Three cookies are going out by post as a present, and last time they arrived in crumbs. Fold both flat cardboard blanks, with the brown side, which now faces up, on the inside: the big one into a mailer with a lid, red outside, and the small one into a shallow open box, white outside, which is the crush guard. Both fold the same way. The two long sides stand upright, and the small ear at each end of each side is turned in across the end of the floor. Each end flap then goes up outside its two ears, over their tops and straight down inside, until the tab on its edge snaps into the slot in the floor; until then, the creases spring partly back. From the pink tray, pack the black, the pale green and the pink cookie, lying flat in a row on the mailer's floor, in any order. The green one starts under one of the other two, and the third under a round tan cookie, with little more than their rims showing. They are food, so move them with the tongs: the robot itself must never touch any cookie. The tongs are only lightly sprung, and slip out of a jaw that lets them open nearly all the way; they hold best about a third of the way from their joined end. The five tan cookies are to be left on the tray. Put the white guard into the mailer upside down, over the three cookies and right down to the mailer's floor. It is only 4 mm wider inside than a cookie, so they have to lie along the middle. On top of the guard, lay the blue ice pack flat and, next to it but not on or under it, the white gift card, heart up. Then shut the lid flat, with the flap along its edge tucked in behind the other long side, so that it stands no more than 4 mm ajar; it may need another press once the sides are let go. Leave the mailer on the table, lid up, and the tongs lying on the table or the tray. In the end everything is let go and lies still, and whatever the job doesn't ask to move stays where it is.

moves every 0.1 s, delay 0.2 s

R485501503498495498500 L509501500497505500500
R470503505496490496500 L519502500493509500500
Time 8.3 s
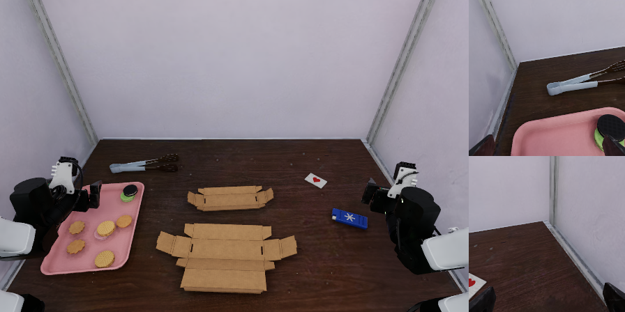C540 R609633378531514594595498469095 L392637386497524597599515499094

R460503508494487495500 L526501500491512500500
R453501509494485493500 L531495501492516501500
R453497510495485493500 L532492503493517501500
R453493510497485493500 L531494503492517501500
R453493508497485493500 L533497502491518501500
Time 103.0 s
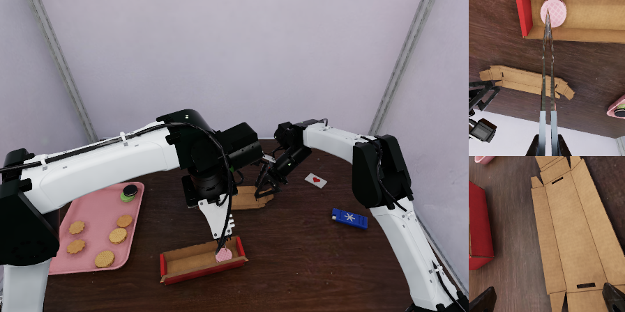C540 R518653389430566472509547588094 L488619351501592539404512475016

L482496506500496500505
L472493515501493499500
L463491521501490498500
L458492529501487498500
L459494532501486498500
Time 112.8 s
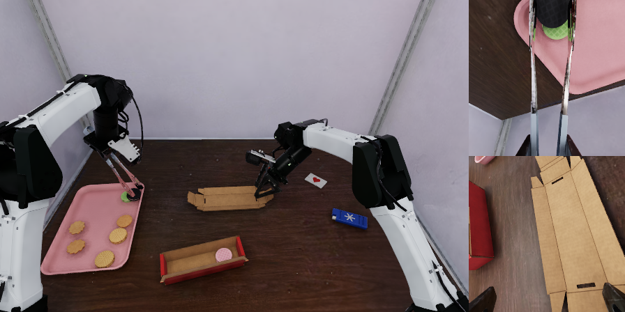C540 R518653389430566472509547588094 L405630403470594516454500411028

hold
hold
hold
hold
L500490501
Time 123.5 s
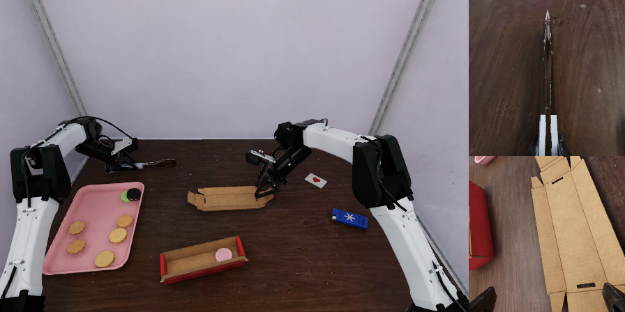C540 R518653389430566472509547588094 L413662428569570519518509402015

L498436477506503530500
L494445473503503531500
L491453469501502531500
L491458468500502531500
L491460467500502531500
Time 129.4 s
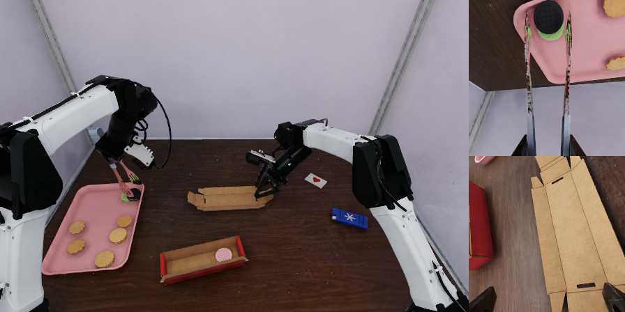C540 R518653389430566472509547588094 L413623393452586520475508403034

L500513502496500501500
L500515501495500501500
L499517501495500502500
L499517500495500502500
L499517501495500502500
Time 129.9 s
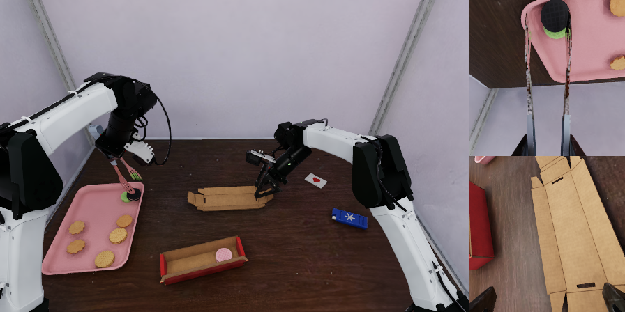C540 R518653389430566472509547588094 L414622394453585522475511404034

L499516500495500502500
L499513499495500502500
L499508499497500501500
L499502498
hold
hold
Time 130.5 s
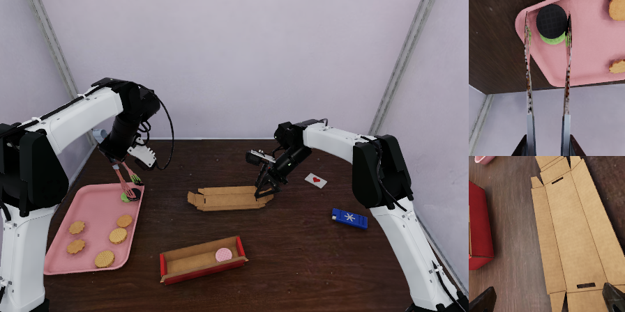C540 R518653389430566472509547588094 L414626394451586518475506403034

hold
L499498499
L499498500
L499497500
L499497500
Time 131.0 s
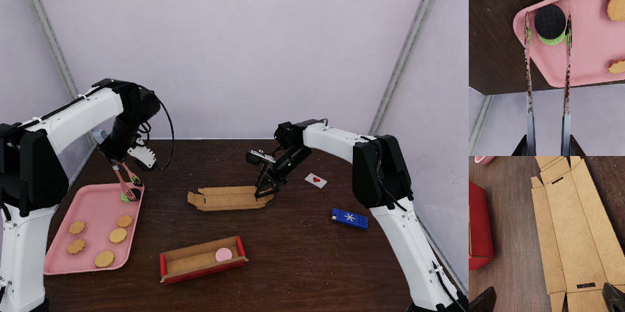C540 R518653389430566472509547588094 L414626394451586517475505403034

L499497500
L499498500
L499498500
L500498500
L499497500
L499497500
L500497500
L500497500
L500497500
L499499501
L499502502500500500500
L499505502499500500500
L499508502497500501500
L500508502
L500508502
L500508503
L501507503
L501507503
L501508503
L501508503
L500508502
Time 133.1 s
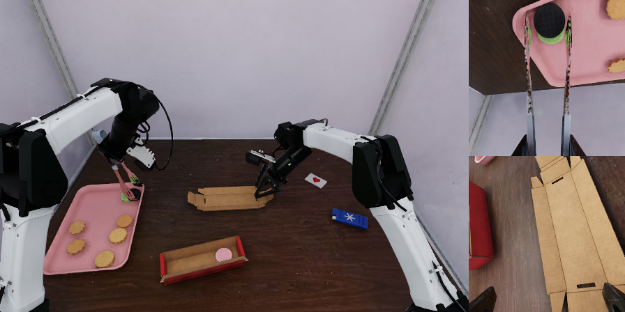C540 R518653389430566472509547588094 L414626394451586517475505403034

L500505501
hold
hold
L499498499
L499499498
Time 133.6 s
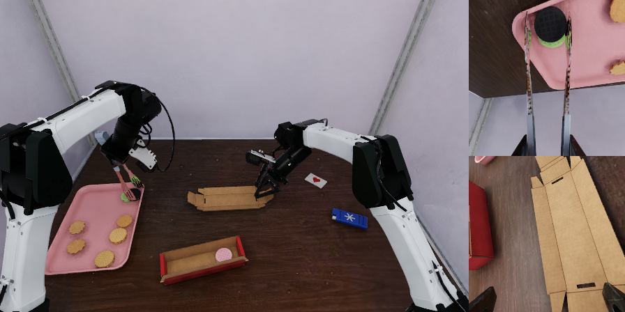C540 R518653389430566472509547588094 L414628395451586516475504403034

L499499498
L499500498
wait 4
L499501499
L499502498
L499502498
L500502499
L500500500500500500494
L500500500500500500494
hold
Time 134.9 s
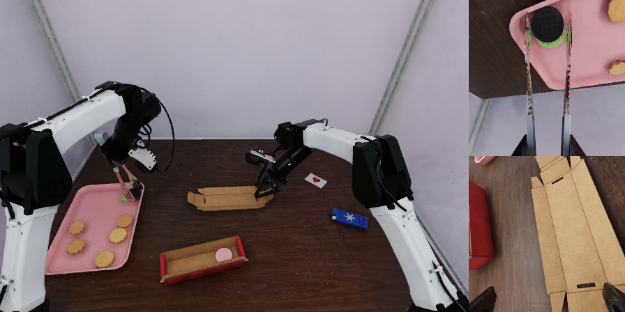C540 R518653389430566472509547588094 L413629395451586515475503403033

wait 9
L499493501502500500500
L497486501503500499500
L503471492504504498500
L510457482506507497500
L522455474505514496500
L534461469502519496500
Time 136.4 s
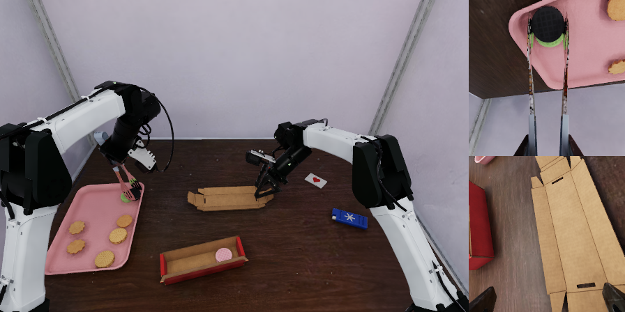C540 R518653389430566472509547588094 L413628394451586516474503403031

L534478473499518498500
L536492475496519498500
L535498475496519498500
L530497477497517498500
L535490476501518496500
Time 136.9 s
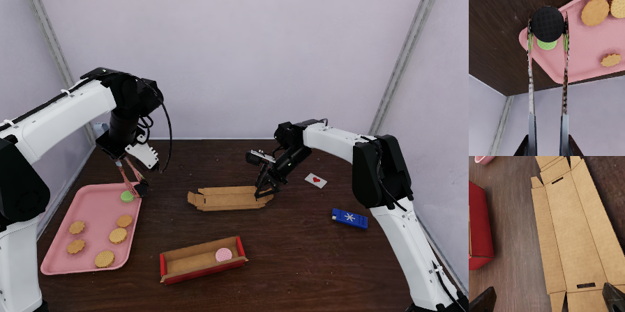C540 R518653389430566472509547588094 L423616385458587526456506410031

L539488476502520495500
L535492478502518495500
L538495478502519495500
L540498478502519495500
L537499481502517495500
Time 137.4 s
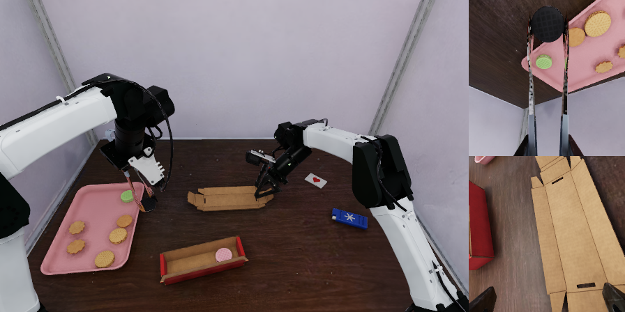C540 R518653389430566472509547588094 L433615374466589531438504422031

L540498479502518494500
L542498478502519494500
L538498480502518494500
L539497479501518494500
L542498477501519493500
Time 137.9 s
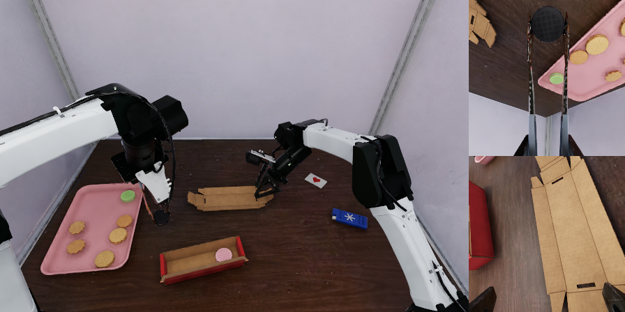C540 R518653389430566472509547588094 L445615365476590537422505437031

L539498479501517494500
L540499477501518494500
L541498477501518493500
L541498477501518493500
L530497485501513494500
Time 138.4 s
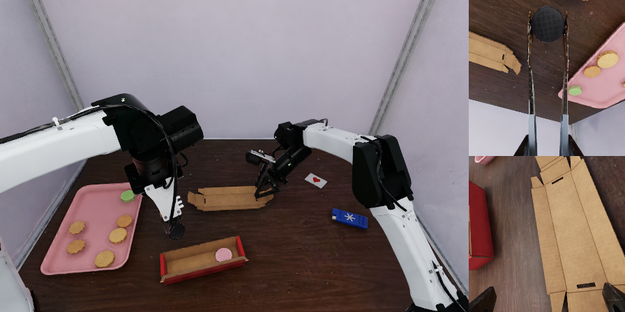C540 R518653389430566472509547588094 L458615356487591539411507455031

L527498487502511494500
L524499489502509495500
L524500488502509495500
L524500488501508495500
L521500491501507495500
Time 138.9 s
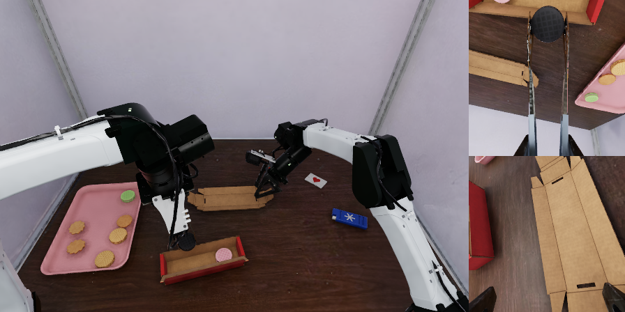C540 R518653389430566472509547588094 L466616351495591540406509468031

L517502494501504495500
L514504495501503496500
L514506495501502496500
L514506495501502496500
L514506495502502495500
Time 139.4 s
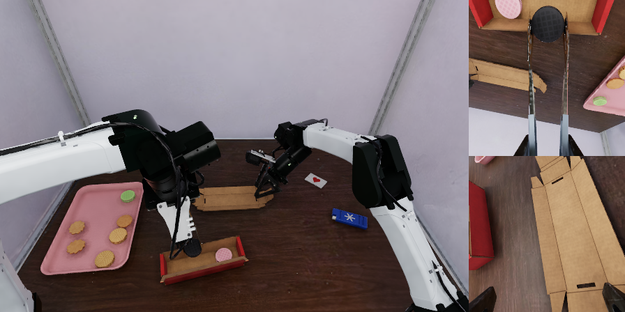C540 R518653389430566472509547588094 L469617348498592540404510474031

L513504496502501495500
L512501497502501495500
L512496499502500495500
L511495499502500495500
L510495499502500495500
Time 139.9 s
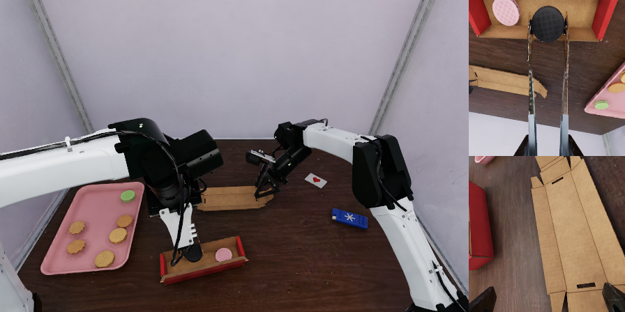C540 R518653389430566472509547588094 L470621347498592540404509475031

L510495499502500495500
L509495499502500495500
L507496499501500496500
L504496500501499497500
L501497500
hold
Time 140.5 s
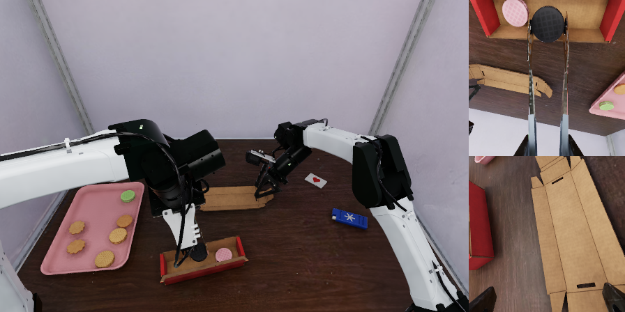C540 R518653389430566472509547588094 L473620347502591541404512476031

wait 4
L503506502499501502500
L505512503498501504500
L507518504497501505500
L508523505496501507500
L508525505496501508500
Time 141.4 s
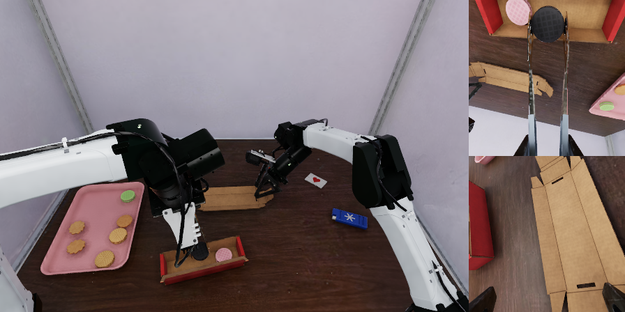C540 R518653389430566472509547588094 L473620347502591541404514475031

L507520504497501506500
L506516503498501505500
L505514503498501504500
L505516504498501505500
L506518504497501505500
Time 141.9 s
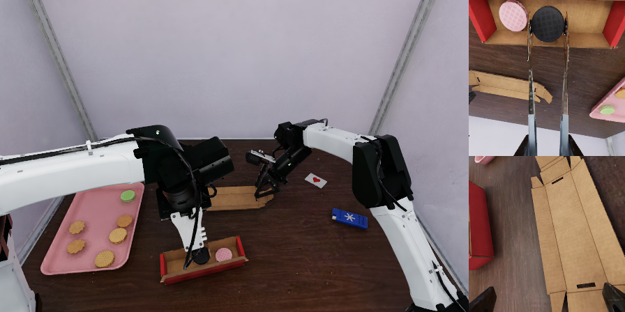C540 R518653389430566472509547588094 L475625348498592539404508475031

L506519504497501506500
L505517503497501505500
L504514503498501504500
L502511502498501504500
L502509501499501503500
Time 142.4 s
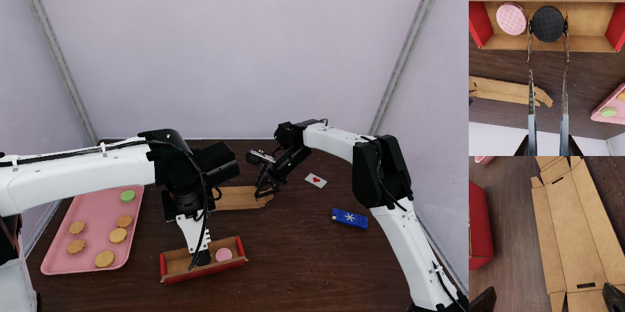C540 R518653389430566472509547588094 L476628348495593538403505475031

L502509501499501504500
L502510501498501504500
L501509502498501504500
L501509501498501503500
L499506499499501503500
L498502499
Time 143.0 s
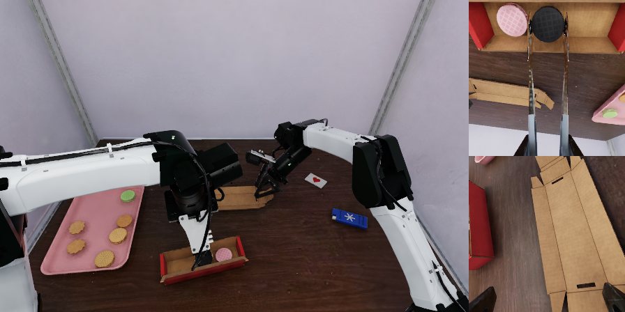C540 R518653389430566472509547588094 L477630349494593537403503474031

L498500499
L498500500
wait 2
L499502500
L498503500499500501500
L499507500499500502500
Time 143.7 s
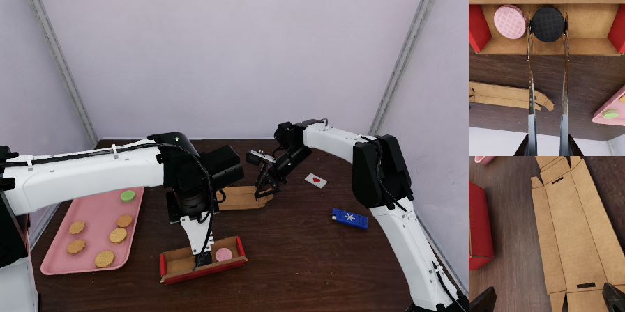C540 R518653389430566472509547588094 L477630349493593537403503475031

L500510500498500503500
L501509500498500503500
L500507500
L500502500500500500504
hold
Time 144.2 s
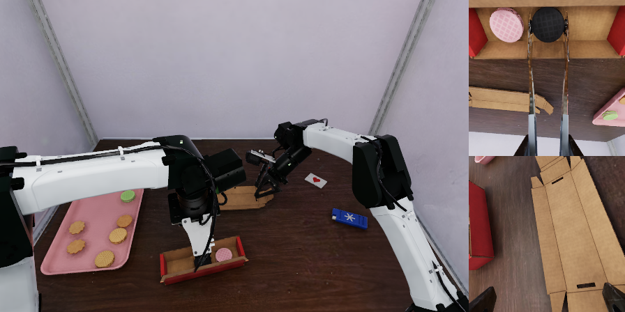C540 R518653389430566472509547588094 L477633349491593536403500475031

hold
hold
hold
hold
hold
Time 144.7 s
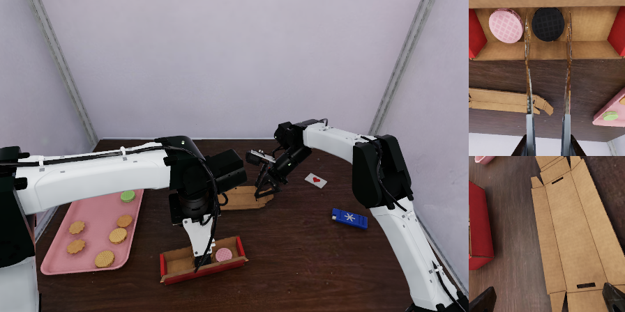C540 R518653389430566472509547588094 L477633349491593535403500475034

L498500499
L496492498501500499500
L494485496502500497500
L491472495503500493500
L488462494505500490500
L489459494506500489500
L489464494505500490500
L493479496503500494475
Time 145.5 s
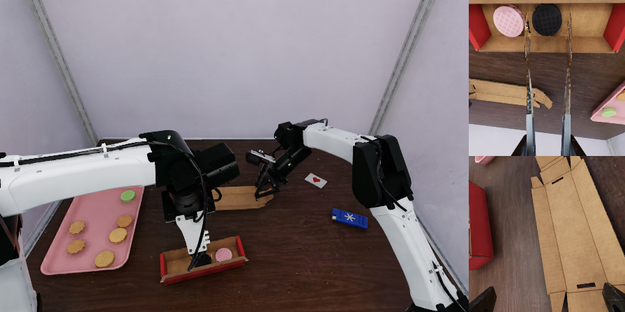C540 R518653389430566472509547588094 L475626348496592538403506475034

L495493497501500498475
L498500499500500501483
L498502499500500501495
L499501500500500500495
L499501500500500500495
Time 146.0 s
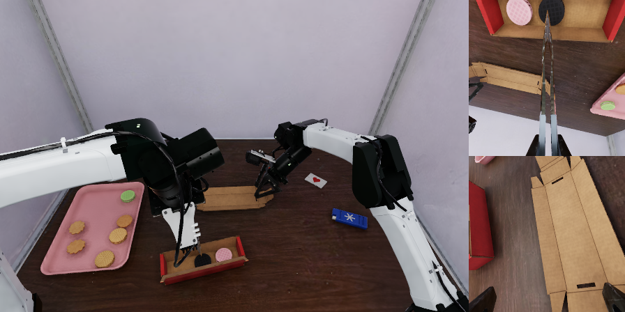C540 R518653389430566472509547588094 L473619347503591542404514476015

L487501509499495500505
L476500518499491500500
L465500525499488500500
L458498530500485500500
L458497529500486500500
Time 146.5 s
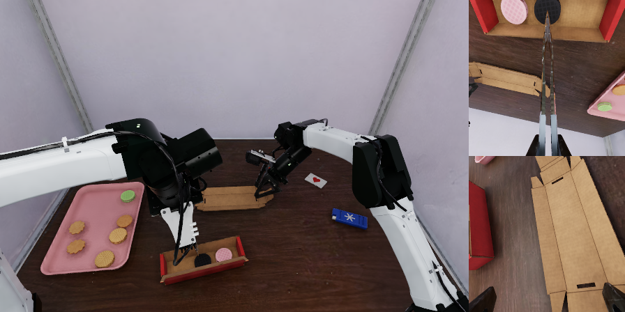C540 R518653389430566472509547588094 L470620349500592540405513472015

L460497528500486500500
L460499528500486501500
L459500528499486501500
L459500527499487501500
L459500527499487501500
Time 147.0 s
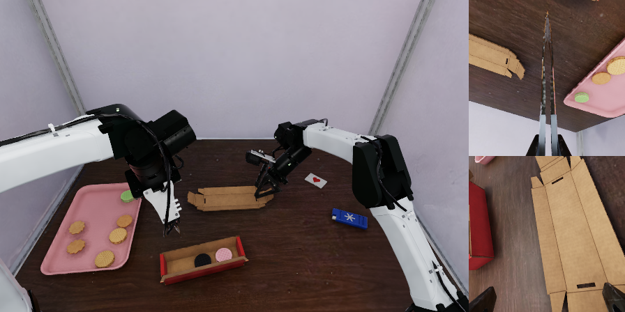C540 R518653389430566472509547588094 L455620360492592539412512454015

L459500527499487501500
L461500527499487501500
L461500528499486501500
L462501530499486501500
L464501532499486501500
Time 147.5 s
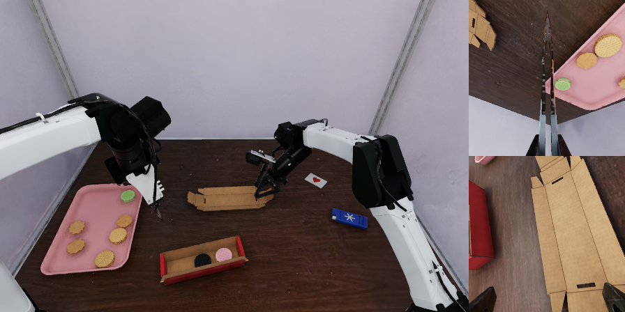C540 R518653389430566472509547588094 L437620371483592536423510437015

L463500532499486500500
L463500532499486500500
L462500531499487501500
L462500531499486501500
L462501531498486501500
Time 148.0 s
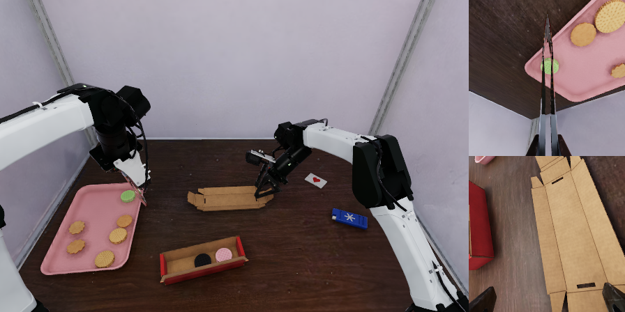C540 R518653389430566472509547588094 L424621381477592532434510425015

L462501530498486501500
L463502528498487501500
L467503523498488501500
L473503519499490500500
L481503513499493500500
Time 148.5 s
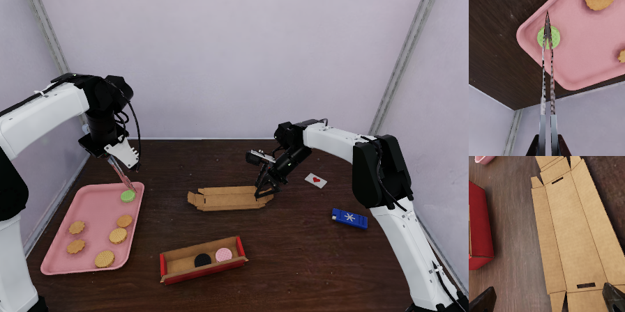C540 R518653389430566472509547588094 L411621393472592527447509415015

L486506509499495500500
L489509508500497500500
L490511508
L491513507499497500500
L493516508498498501500
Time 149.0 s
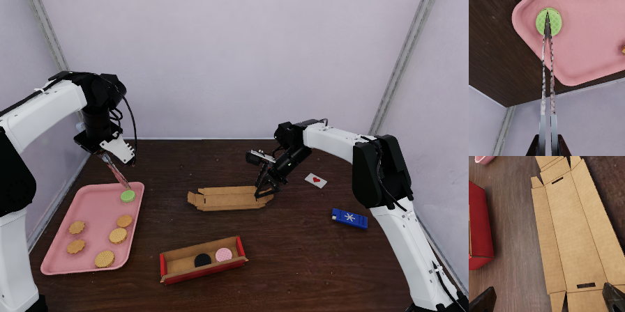C540 R518653389430566472509547588094 L406622396470592525452508412015

L495516509498498501500
L496517509497498501500
L496515509
L495511508499498500519
L495506508500498500519
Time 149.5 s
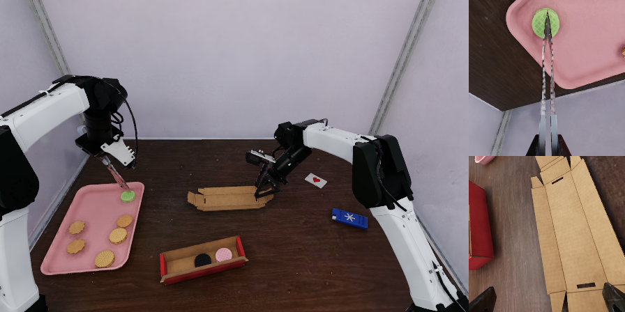C540 R518653389430566472509547588094 L405626396469593521453505412015

L495503507501498500514
L495503507
L495503507
L495503507
L496502507
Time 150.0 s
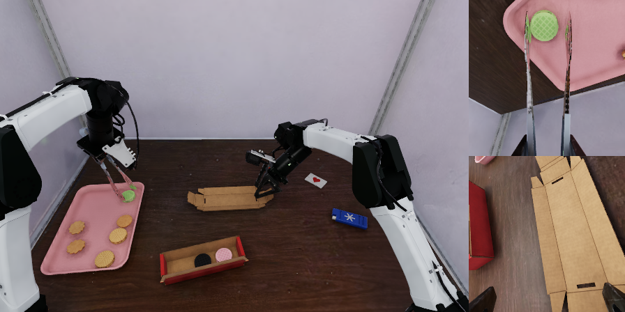C540 R518653389430566472509547588094 L405627396469593520453503412034

L497501506
L499498505
L500497503
L500497501
hold
